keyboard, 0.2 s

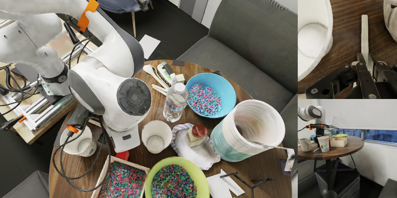R -133 634 210, -33 94 14, 39 0 92, 12. Camera 651, 1 89 45, 100 -1 0

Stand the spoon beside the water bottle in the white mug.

> d2 r7 s1 x12
